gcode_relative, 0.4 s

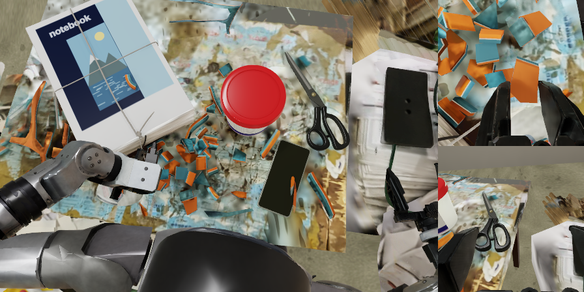R 237 -279 174, 89 35 -27, 36 -93 -5, 81. L 113 173 63, -1 -50 -86, -100 1 1, 23. Camera 63 20 704, 24 6 -97, 26 -97 0

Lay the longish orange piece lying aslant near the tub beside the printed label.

T2 G91 G1 X-28.3 Y34.5 Z0.6 A1.3 B-0.6 C-3.1 S11.1
